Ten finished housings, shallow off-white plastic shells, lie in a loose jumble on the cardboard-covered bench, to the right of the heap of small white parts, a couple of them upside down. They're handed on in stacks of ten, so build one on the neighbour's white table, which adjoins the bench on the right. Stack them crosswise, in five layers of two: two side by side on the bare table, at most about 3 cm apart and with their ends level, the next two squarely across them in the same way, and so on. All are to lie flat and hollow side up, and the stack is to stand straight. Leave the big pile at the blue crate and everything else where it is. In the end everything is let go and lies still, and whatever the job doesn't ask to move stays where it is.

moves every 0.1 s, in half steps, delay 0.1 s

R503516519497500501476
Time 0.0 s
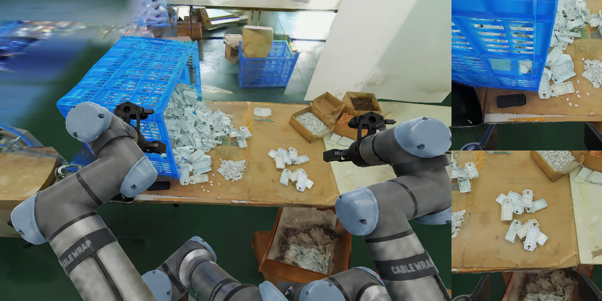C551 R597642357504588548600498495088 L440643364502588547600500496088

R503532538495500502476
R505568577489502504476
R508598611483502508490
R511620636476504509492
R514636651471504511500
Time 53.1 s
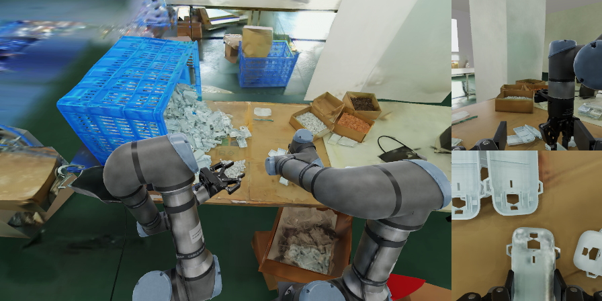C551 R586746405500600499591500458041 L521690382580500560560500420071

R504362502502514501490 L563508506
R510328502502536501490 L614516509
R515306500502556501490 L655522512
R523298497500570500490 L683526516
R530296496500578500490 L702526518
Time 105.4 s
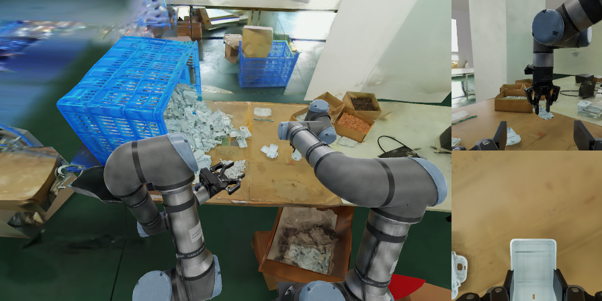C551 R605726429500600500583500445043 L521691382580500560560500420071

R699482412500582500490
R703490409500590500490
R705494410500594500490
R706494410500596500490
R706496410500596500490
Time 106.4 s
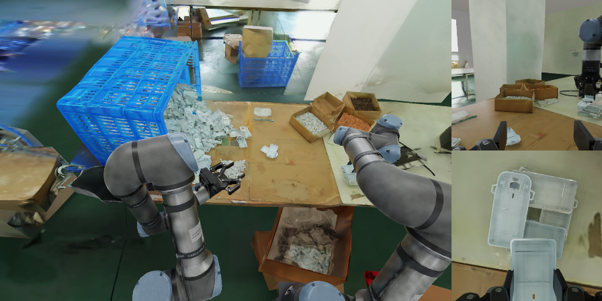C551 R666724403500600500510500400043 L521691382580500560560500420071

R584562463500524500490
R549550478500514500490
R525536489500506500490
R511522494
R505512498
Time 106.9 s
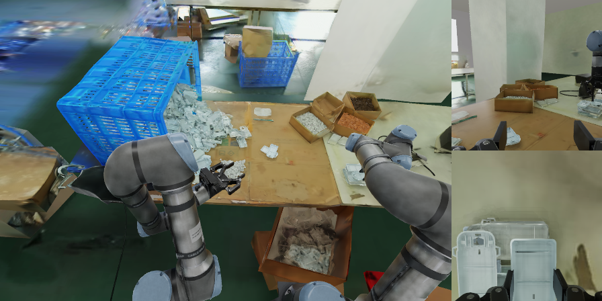C551 R679731398500600500496500400043 L521691382580500560560500420071

R503508499
R501506498
R500504500
R500504500
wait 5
R500510500
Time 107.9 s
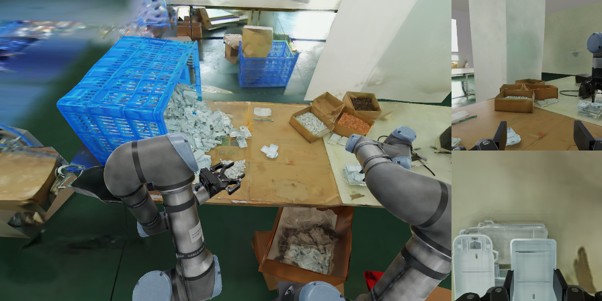C551 R679732397500600500496500400043 L521691382580500560560500420071

R500518500
R500520500
R500520500
R499516497
R499510497
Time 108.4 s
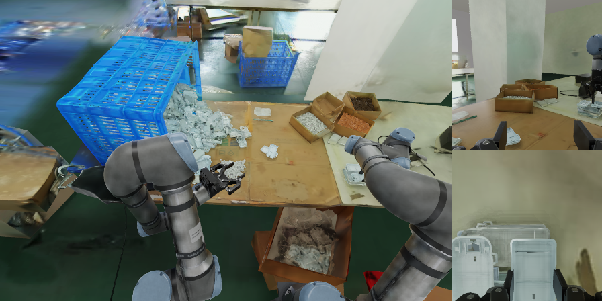C551 R679734398500600500496500400043 L521691382580500560560500420071

R499504497500500500514
R498502499500500500510
R498474499500500500510
R498446499500500500510
R466406511500492500517
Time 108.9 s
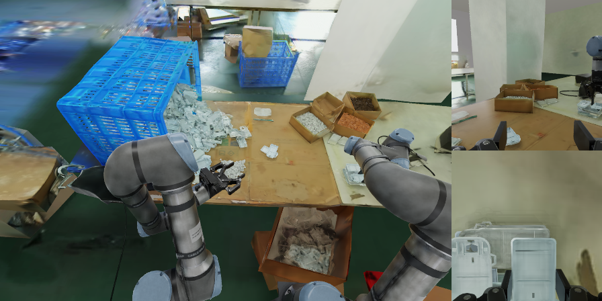C551 R679735397500600500496500400047 L521691382580500560560500420071

R438370527500482500510
R385380547500468500511
R345400562500456500511
R313432574502446501500
R296458580502438501500
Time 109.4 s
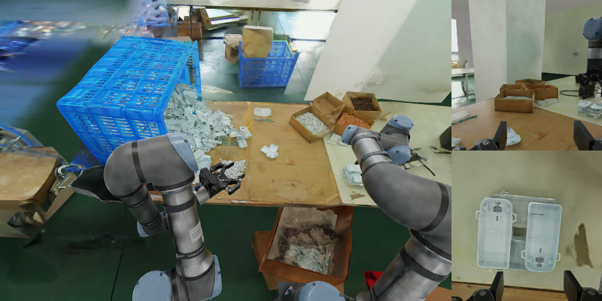C551 R668720402500600499507499400064 L521691382580500560560500420071

R286478582500432500500
R281488584500428500500
R279494583500424500500
R276496584500422500500
R276496584500420500500
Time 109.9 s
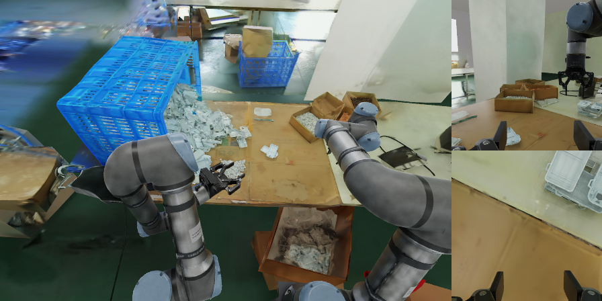C551 R637717415499600499541500409064 L521691382580500560560500420071

R276496584500420500500
R278496585500424500500
R278498585500426500500
R278498585500432500500
R275500586500436500500
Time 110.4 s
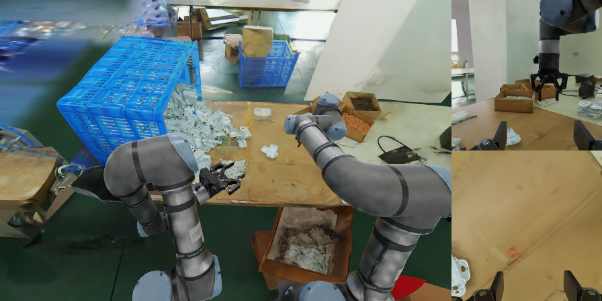C551 R604716428500600499574500432064 L521691382580500560560500420071

R297500578499448502500
R316500569499458502500
R369498549499472502500
R414498530500482500500
R451498516502490501500
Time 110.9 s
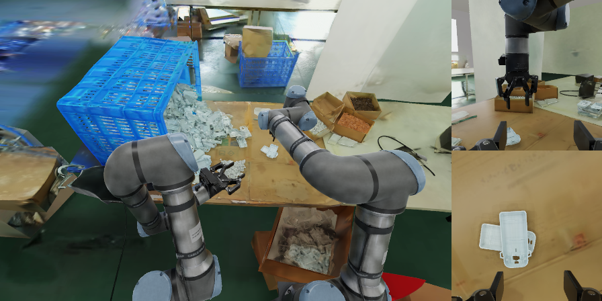C551 R575716439499600499588500453064 L521691382580500560560500420071

R475500506
R488500503
R495500502
hold
hold
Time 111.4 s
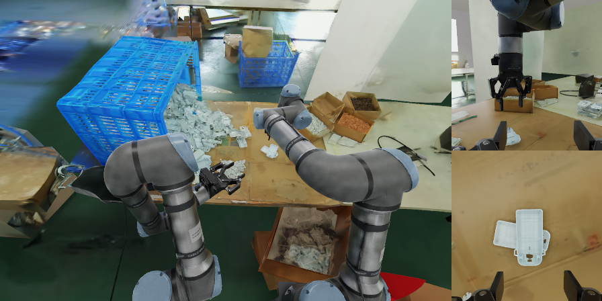C551 R571716441499600499590501456064 L521691382580500560560500420071

hold
R503536512
R510570526497502501500
R512614536
R517646540
R514640533
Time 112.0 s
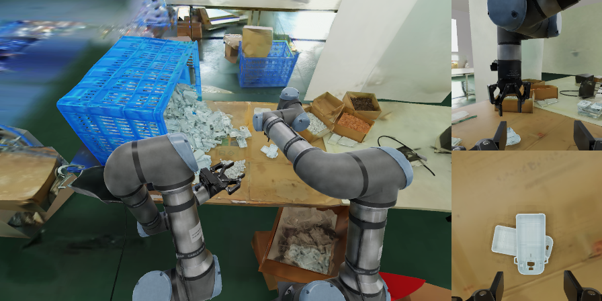C551 R572724443499600499590500456064 L521691382580500560560500420071

R510628522
R506598511
R505572504
R504546502
R502526501
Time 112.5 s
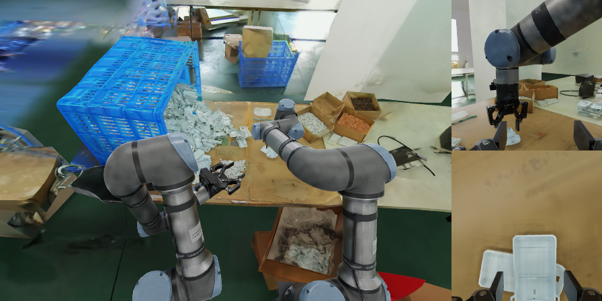C551 R573741446499600498590501456064 L521691382580500560560500420071

R503514499
R503506499
R503504499500500500460
R502502501500500500460
R502502501500500500460
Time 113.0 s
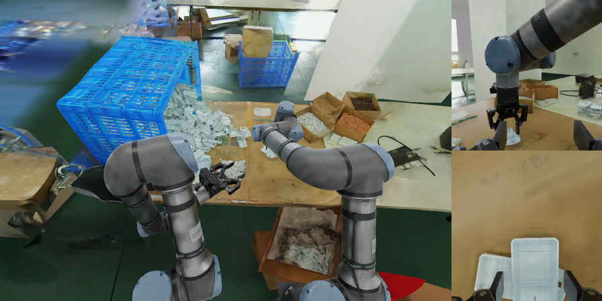C551 R573743446499600498590501456064 L521691382580500560560500420071

hold
R502500501500500500460
R502500501500500500460
R502500501500500500460
R502476501500500500460
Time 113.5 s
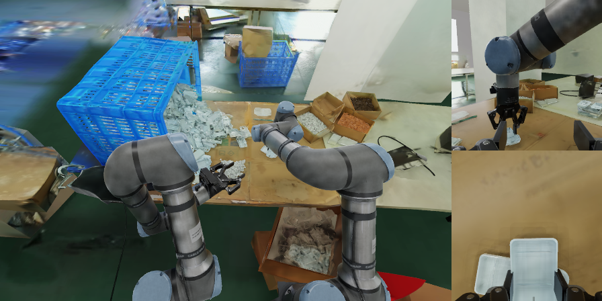C551 R573743446499600498590501456043 L521691382580500560560500420071

R503452499
R524408491
R546366485
R591366468502498501490
R630378455502494501490
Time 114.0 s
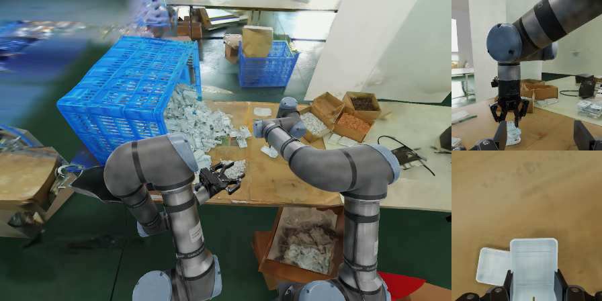C551 R575735445499600498590500456043 L521691382580500560560500420071

R664412442502488501490
R684442431500484500490
R696466428500482500490
R703480424501478498490
R705488423501476498490
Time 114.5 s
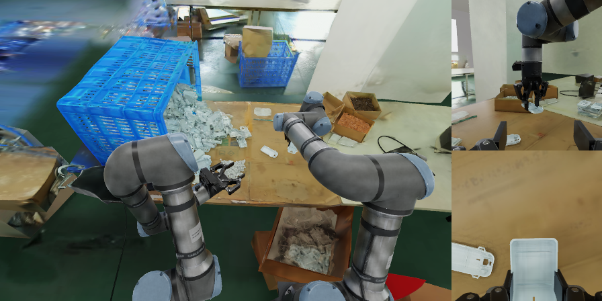C551 R599723437498600498592501461043 L521691382580500560560500420071

R707490424503476499490
R707492424503474499490
R709492425503474499490
R709492425503474499490
R709492425501474498490
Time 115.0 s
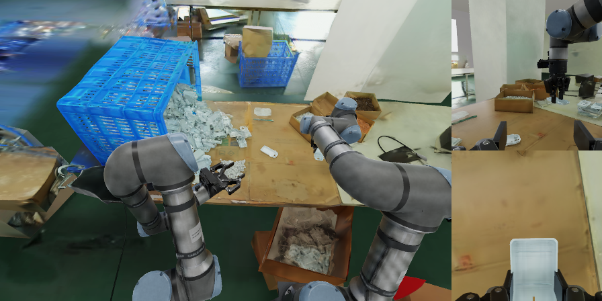C551 R630722426499600499596501474043 L521691382580500560560500420071

R709494425501474498490
R709492425501474498490
R707500424501476498490
R707504424501478498490
R691524430500482500490
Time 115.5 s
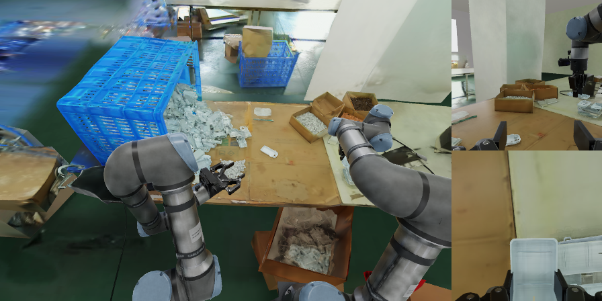C551 R662721415500600499599500487043 L521691382580500560560500420071

R674540435500486500490
R626554453500490500490
R584560469500494500490
R547546484
R524532491
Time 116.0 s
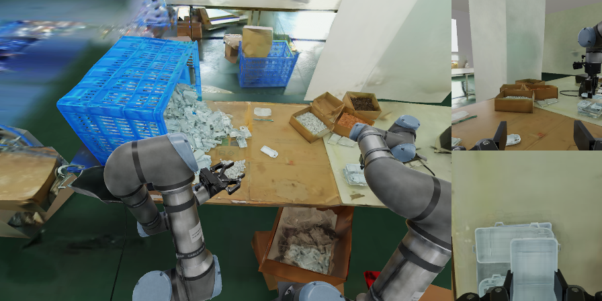C551 R685727407500600499600500494043 L521691382580500560560500420071

R511518496
R503510497
R501504498
hold
hold
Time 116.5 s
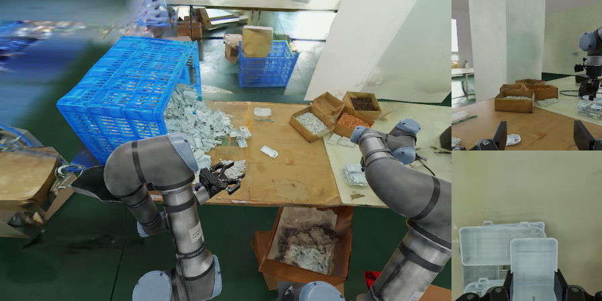C551 R687730406500600499600500494043 L521691382580500560560500420071

hold
R500510500
R500518500
R500520500
R500522500
R500516500
R500510500
R500504500500500500514
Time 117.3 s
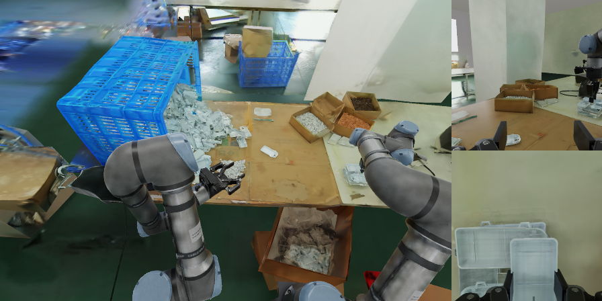C551 R687733406500600499600500494043 L521691382580500560560500420071

R500502500500500500510
R499472502500500500510
R499446502500500500510
R466406511500492500516
R435370523503484499510
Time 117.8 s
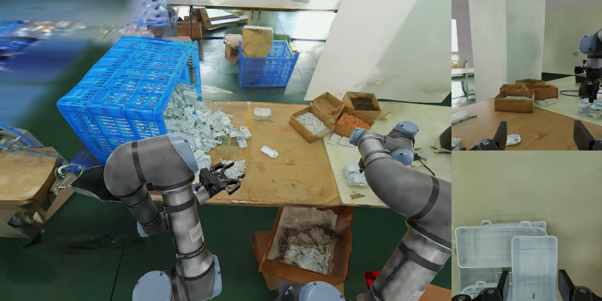C551 R687733406500600499600500494054 L521691382580500560560500420071

R381380541503472499511
R340400554503464499510
R310432562500456500500
R291460567500450500500
R281478569500444500500
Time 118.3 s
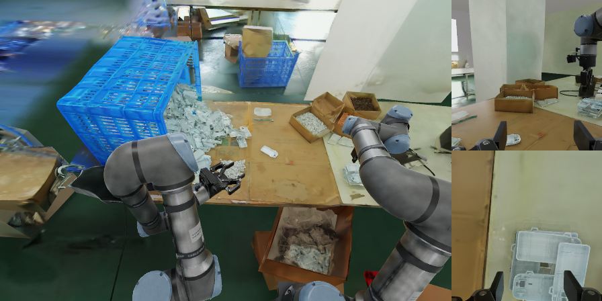C551 R669717412500600500600500509064 L521691382580500560560500420071

R276486571500440500500
R274492570500438500500
R273492572500436500500
R271494571500436500500
R271494571502434501500
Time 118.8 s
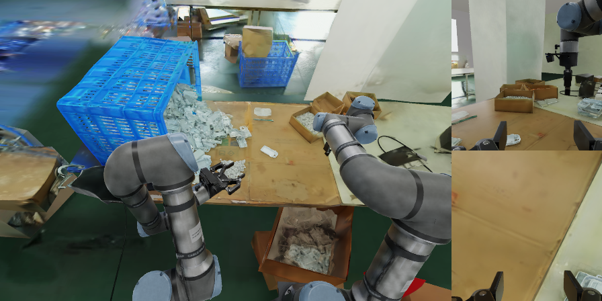C551 R640715421500600499594500535064 L521691382580500560560500420071

R271494571502436501500
R272494569502438501500
R273494572502444501500
R271496571500448500500
R292498565500458500500
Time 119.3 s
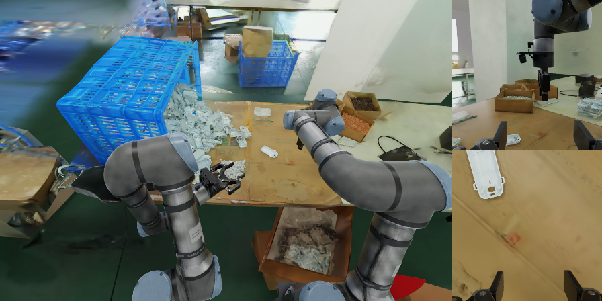C551 R606715432500600500577500564064 L521691382580500560560500420071

R312498558500466500500
R366498541500476500500
R412498526500486500500
R450498515500492500500
R474498508
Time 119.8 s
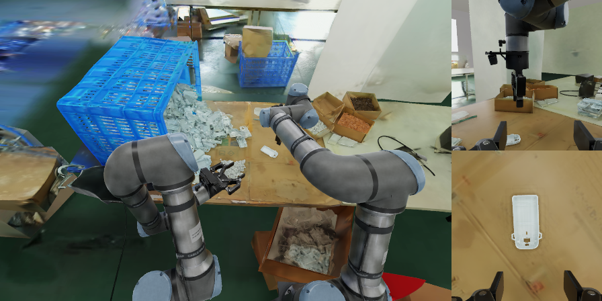C551 R578715441500600500564500577064 L521691382580500560560500420071

R488498503
R493498501
R496498500
R497498501
R497498501
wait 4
R484536512
R468576523
R455626532
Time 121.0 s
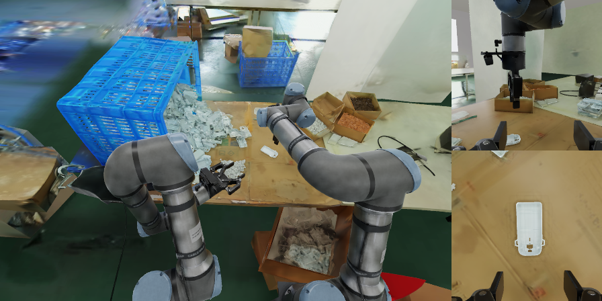C551 R576715441500600500563500578064 L521691382580500560560500420071

R447662535
R457664527
R470652519
R483618510
R491588505
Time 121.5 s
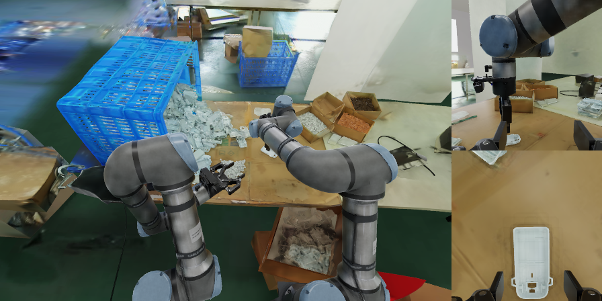C551 R569736446500600500563500578064 L521691382580500560560500420071

R496556500
R498534499
R501518498
R501510498
R501506498500500500460
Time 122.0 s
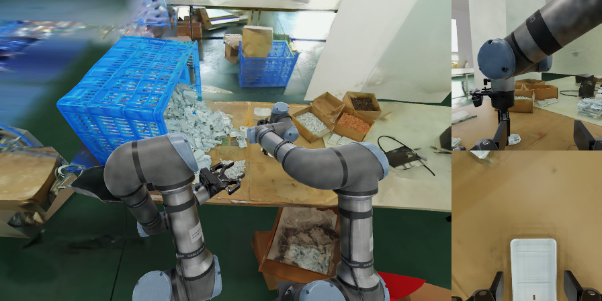C551 R568745447500600500563500578064 L521691382580500560560500420071

R501504498500500500460
R501502498500500500460
hold
R500500500500500500460
R500500500500500500460
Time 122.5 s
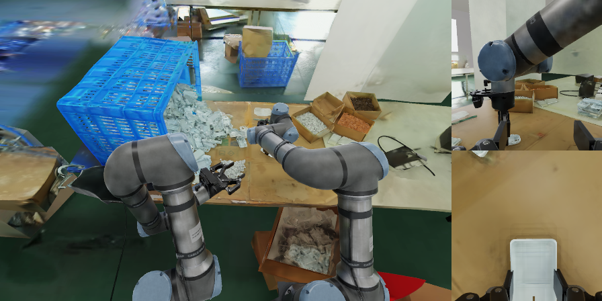C551 R568746447500600500563500578044 L521691382580500560560500420071

R500500500500500500460
R500474500500500500460
R502450501
R521400492
R539354487
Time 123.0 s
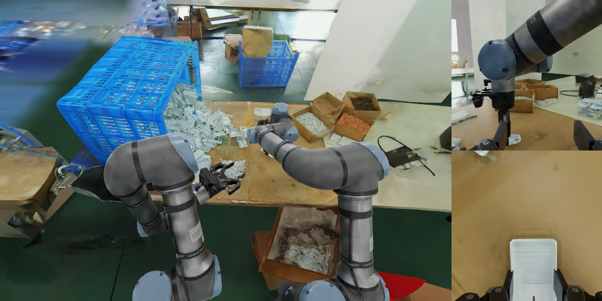C551 R568744446500600499563500578044 L521691382580500560560500420071

R586348470500508500490
R623358454500516500490
R660394440500528500490
R683428428502538501490
R699456422500550500490
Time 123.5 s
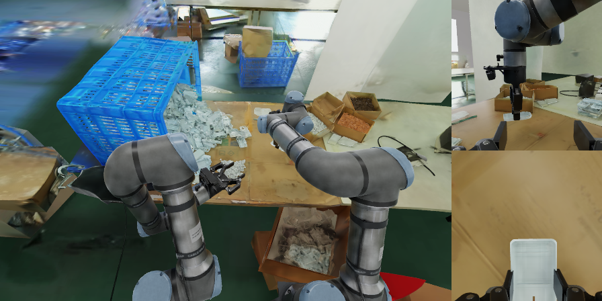C551 R579726443500600499566500576044 L521691382580500560560500420071

R708474417502558501490
R710482416502564501490
R713488415502568501490
R713490415500572500490
R715490416500572500490
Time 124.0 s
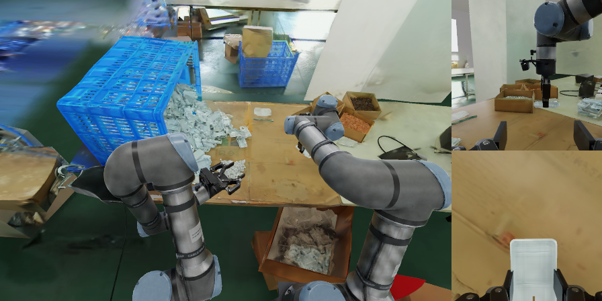C551 R612722430500600500586500552044 L521691382580500560560500420071

R715490416500572500490
R715490416500570500490
R716494414500566500490
R714498414500562500490
R697516421500552500490
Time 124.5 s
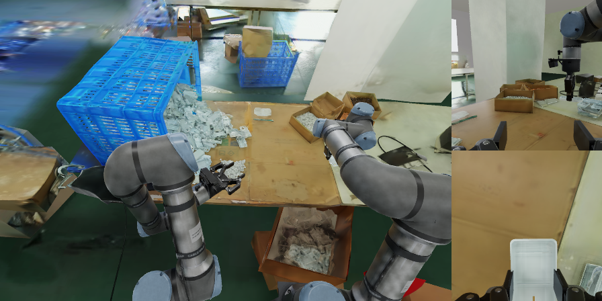C551 R644721418500600499598500517044 L521691382580500560560500420071

R681536428500544500490
R633550448500530500490
R591560464502520501490
R553546480502510501490
R527532488
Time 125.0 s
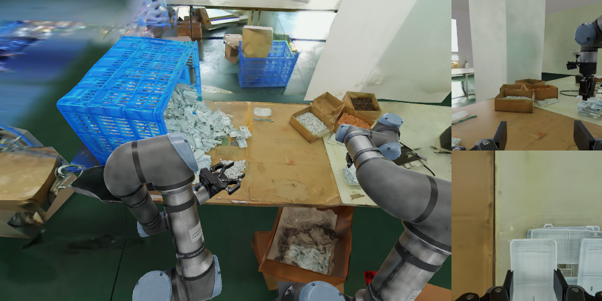C551 R667725409500600499600500497044 L521691382580500560560500420071

R514518493
R506508496
R503504499
hold
hold
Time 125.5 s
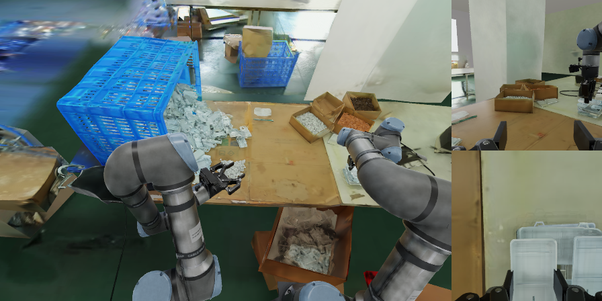C551 R670729407499600500600501495044 L521691382580500560560500420071

hold
R503508499
R503518499
R501520498
R501520498
R500514500
R500508500
R500504500500500500514
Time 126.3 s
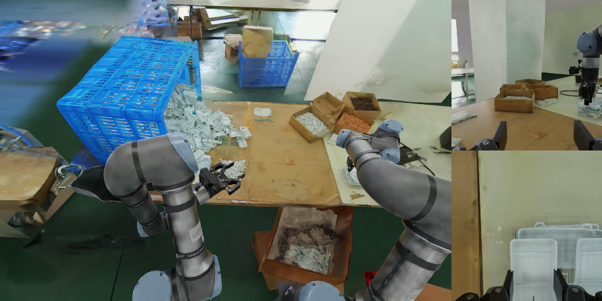C551 R671732407499600500600501495044 L521691382580500560560500420071

R500500500500500500509
R500478500500500500509
R500456500500500500509
R511408490500500500540
R522364481500500500535
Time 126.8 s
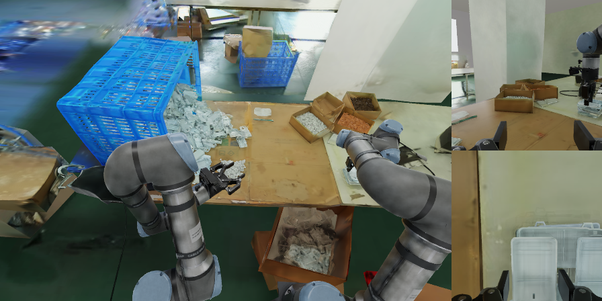C551 R670731407499600500600501495053 L521691382580500560560500420071

R536350468500500500535
R546348457500500500535
R546374457500500500519
R540398459
R528430471
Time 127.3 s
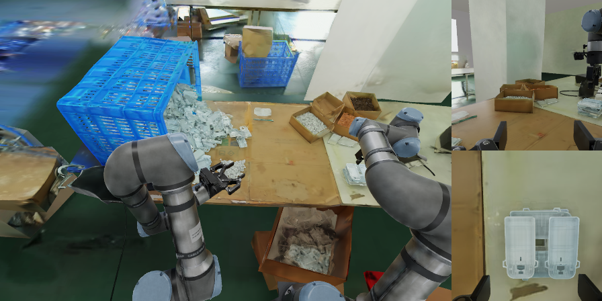C551 R675712402499600499600501495087 L521691382580500560560500420071

R519454482
R511472490
R506482496
R503488497
R503490499
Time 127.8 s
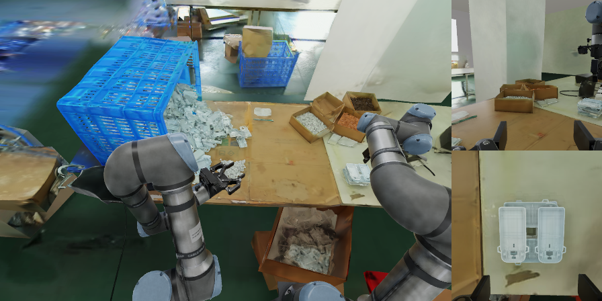C551 R678706400499600499600501495087 L521691382580500560560500420071

R503492499
R502492501
R500492500
R500492500
R500494500
R500494500
R500494500
R500494500
R500494500
R500494500
R500496500
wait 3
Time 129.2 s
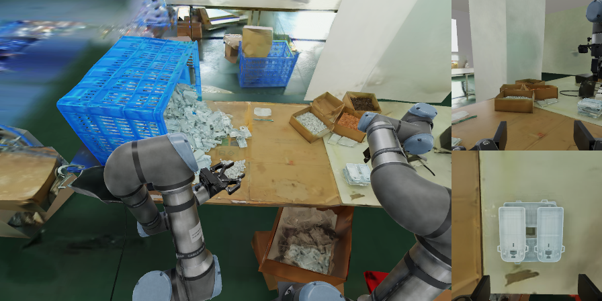C551 R678705399499600500600501495087 L521691382580500560560500420071

hold
hold
hold
hold
hold
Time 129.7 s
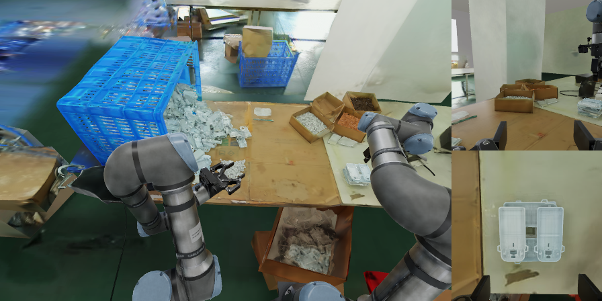C551 R678705399499600500600501495087 L521691382580500560560500420071

hold
hold
hold
hold
hold
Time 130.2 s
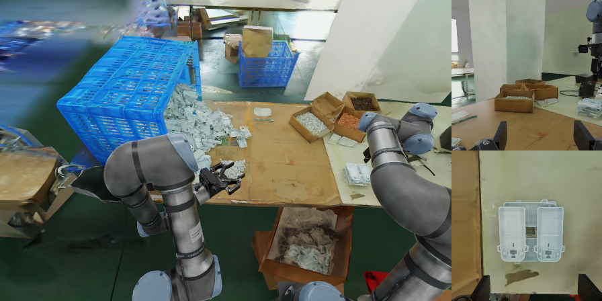C551 R678705399499600500600501495087 L521691382580500560560500420071

done
